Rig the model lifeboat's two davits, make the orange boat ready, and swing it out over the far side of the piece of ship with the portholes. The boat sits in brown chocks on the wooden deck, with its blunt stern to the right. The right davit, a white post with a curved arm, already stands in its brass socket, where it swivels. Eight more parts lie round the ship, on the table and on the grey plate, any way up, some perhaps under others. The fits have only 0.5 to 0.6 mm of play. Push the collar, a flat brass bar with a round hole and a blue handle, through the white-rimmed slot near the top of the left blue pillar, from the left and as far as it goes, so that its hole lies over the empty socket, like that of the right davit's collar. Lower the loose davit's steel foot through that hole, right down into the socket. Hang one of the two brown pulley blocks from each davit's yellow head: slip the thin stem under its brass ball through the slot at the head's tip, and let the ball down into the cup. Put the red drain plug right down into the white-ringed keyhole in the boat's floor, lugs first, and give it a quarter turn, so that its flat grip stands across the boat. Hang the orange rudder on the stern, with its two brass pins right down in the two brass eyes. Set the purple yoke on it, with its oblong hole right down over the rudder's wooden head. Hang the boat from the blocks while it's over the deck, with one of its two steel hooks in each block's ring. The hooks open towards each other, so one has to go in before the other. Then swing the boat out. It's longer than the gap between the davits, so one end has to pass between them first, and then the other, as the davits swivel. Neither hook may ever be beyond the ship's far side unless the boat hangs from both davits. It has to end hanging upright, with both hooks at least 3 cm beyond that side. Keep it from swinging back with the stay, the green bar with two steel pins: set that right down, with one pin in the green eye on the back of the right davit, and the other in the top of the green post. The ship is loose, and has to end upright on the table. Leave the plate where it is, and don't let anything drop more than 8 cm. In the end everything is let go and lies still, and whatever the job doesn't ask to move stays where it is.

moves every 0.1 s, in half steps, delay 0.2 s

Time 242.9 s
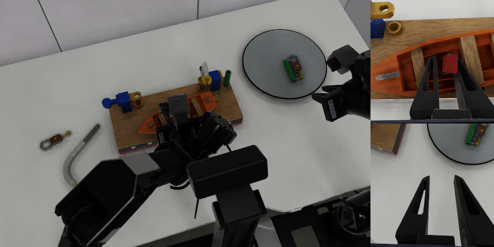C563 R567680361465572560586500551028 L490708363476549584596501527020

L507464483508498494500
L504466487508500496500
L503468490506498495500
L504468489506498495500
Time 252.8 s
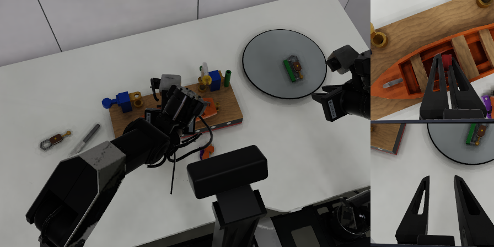C563 R567680361465572560586500551028 L490706363506571570600500492009

L501502496500484500492
L503502497500480500492
L505502497500480500492
L504502499500478500492
L504502499500478500492
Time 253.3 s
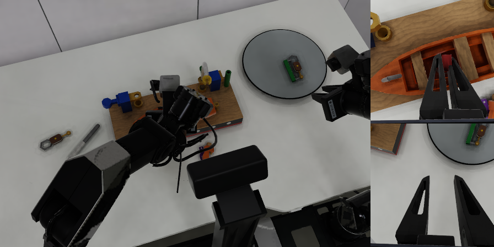C563 R567680361465572560586500551028 L489706363497571570600500504009

L504502499499480502492
L504502499499480502492
L504502499500482500492
L504504499498484499492
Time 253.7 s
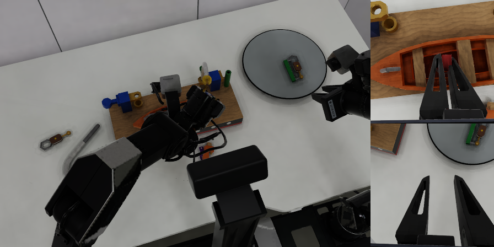C563 R567680361465572560586500551028 L489706363486571569598500520009

L504504499498492499492
L504502501
hold
hold
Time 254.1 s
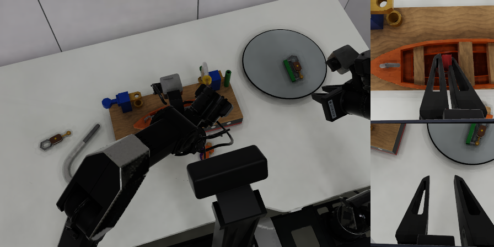C563 R567680361465572560586500551028 L489706363480572567596500528009

L500500500500500500514
L497498501500498500513
L497498501500498500511
hold
L501488484
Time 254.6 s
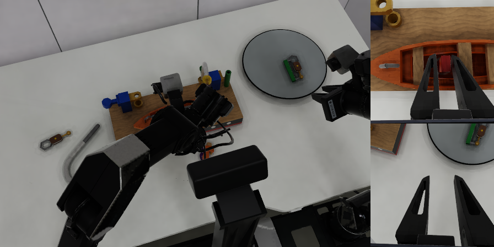C563 R567680361465572560586500551028 L489705363481572567596500528020

L507474471
L513466466
L514460469
L506474481
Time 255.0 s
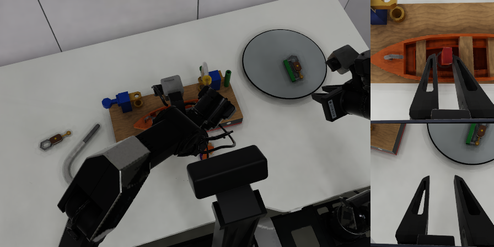C563 R567680361465572560586500551028 L490704360479572566596501529021

L502488492
L499496497
hold
hold
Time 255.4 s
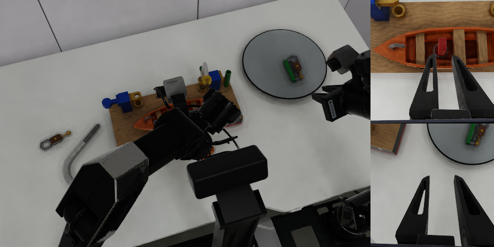C563 R567680361465572560586500551028 L491700357480572567596500529021

L511506491495504503526
L526510483492508504526
L548518469486514504515
L559530458481518507500
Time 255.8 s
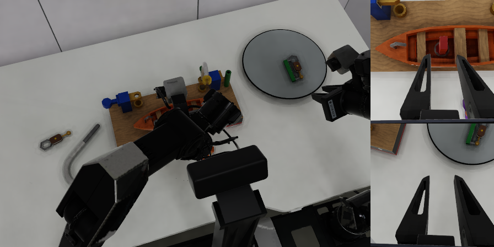C563 R567680361465572560586500551028 L492699356480572566596501528038

L549526465486514506500
L546526462485514508500
L542524459483514507500
L544524459485514508500
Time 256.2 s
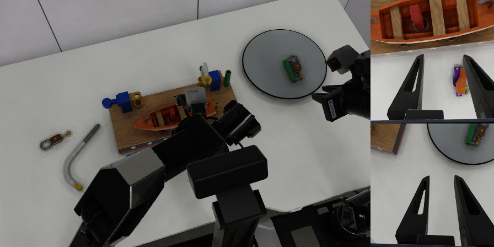C563 R567680361465572560586500551028 L501703349483578560598507518046

L531518476490508505500
L524516478492506504500
L519516479492506504500
L518514476492508504500
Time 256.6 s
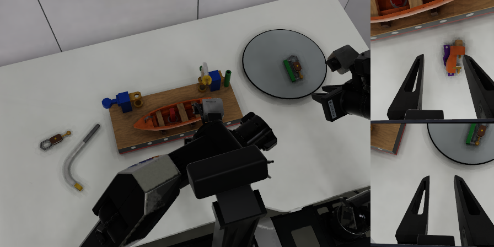C563 R567680361465572560586500551028 L507706343484582555599512510046

L517512480492506504500
L514508483493504502500
L511506491
L507508490497502501500
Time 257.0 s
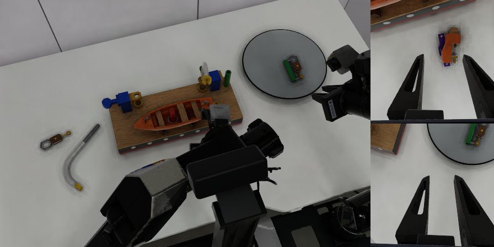C563 R567680361465572560586500551028 L510708339484584552599515506046

L508508488497504503500
L509508484495504503500
L511508487495504503500
L507504492
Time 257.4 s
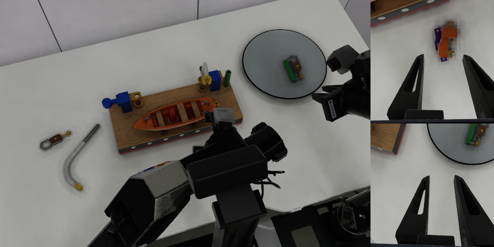C563 R567680361465572560586500551028 L511709338484585550599516504046

L503504497
hold
hold
L501516511510502501496
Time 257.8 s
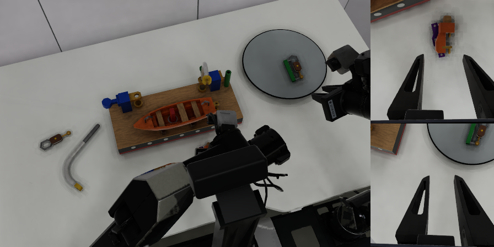C563 R567680361465572560586500551028 L512709336484585549599517503046

L501530523520504504500
L498540527523506505491
L498536525522506503493
L496528520520506502500
L496520518514504502500
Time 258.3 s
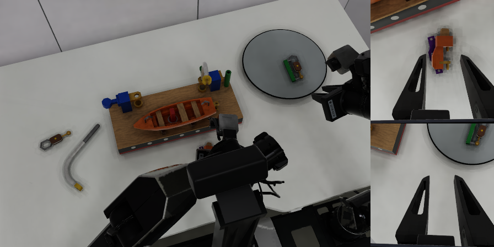C563 R567680361465572560586500551028 L512715341484578560598519502039

L495516515510502503500
L497514516508500501500
L496514513
L496512511
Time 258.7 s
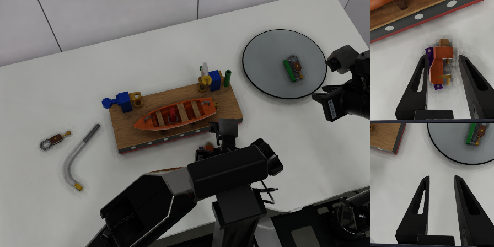C563 R567680361465572560586500551028 L512719344484572568598520502037

L496512513
L496514513
L494514513
L496508507
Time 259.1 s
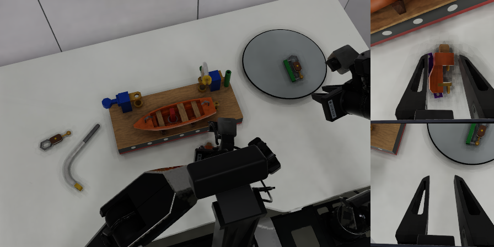C563 R567680361465572560586500551028 L512721346485571569598519502037

L499504504
L499502502500502500464
L499502502500502500464
L499502502500500500477
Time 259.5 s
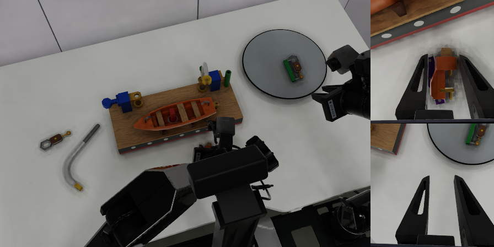C563 R567680361465572560586500551028 L511722348484571569598520502030

L497502501500500500478
L499502502500500500478
L499502502500500500478
L500502500
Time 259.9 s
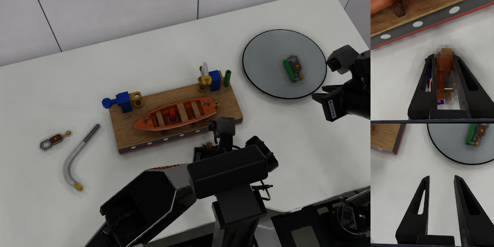C563 R567680361465572560586500551028 L511722348485570569598520502023

L498502499
hold
hold
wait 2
L500478500
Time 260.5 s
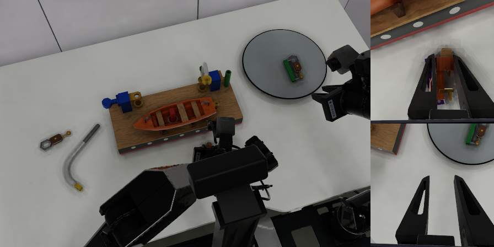C563 R567680361465572560586500551028 L511722348485570569598519502023

L500456500
L501450503496512499490
L501452503494524498490
L494462505495530496490
L493468502495532496490
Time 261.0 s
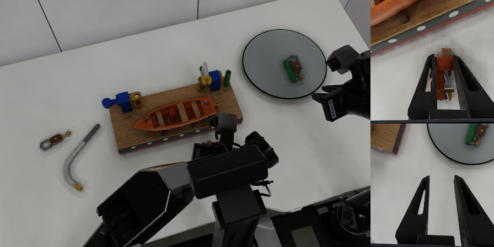C563 R567680361465572560586500551028 L511718347487573567597522494023

L492470499497534497490
L492468498501536496490
L492468498504536495490
L491466495504534495490
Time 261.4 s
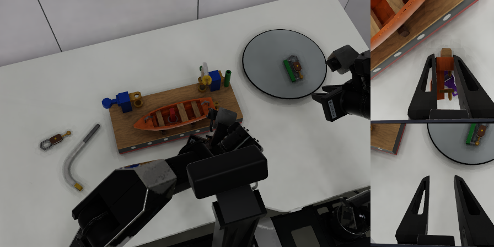C563 R567680361465572560586500551028 L510715347503576564593522469023

L491464495506534495490
L492464493509536497490
R480502504499496508500 L492464493512536495490
R459506510498494518500 L490466491512534495490
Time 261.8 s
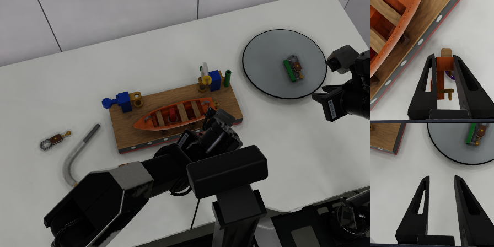C563 R567680361465572560586500551028 L509712346520576562581522446023

R437510514496490526500 L490466493511532497490
R427518513492488527500 L492468493511532499490
R445514508492490518500 L495474496507520498490
R444516503492488518500 L494478498506520500490
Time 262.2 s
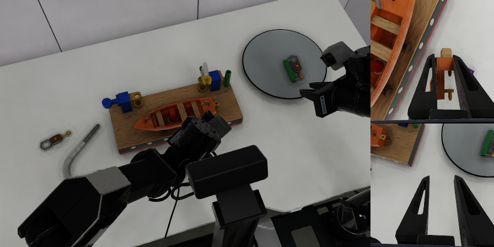C563 R559680363453566558584512554028 L508708344536573559565526428023

R430514501490488526500 L497480495507530504490
R448514500492490518500 L496482499506520502490
R447518494490488518500 L496482499503520503490
R434514490488486525500 L497484495503530505490
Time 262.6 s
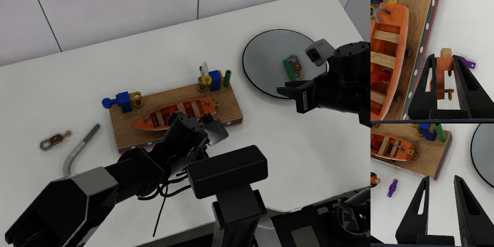C563 R548682364439561551577528558028 L507706343545572554550530419023

R451512491490488518500 L496486499501520503490
R452518485489486515500 L495482503501520503490
R440514479486484523500 L497482497502530507490
R431518468481478526500 L494480500501534504490
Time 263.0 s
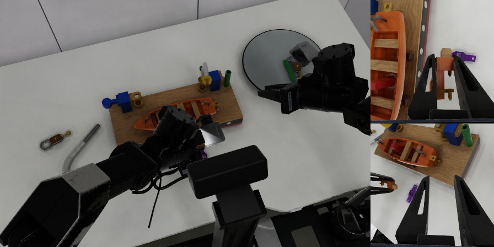C563 R538684363428554543567542561028 L506705342551573546535531412023

R432522462480478523500 L494480498501534504490
R438520457480478523500 L490482499501534504490
R442518452478476522500 L492480498499536502490
R448520446478474518500 L490476497501534498490
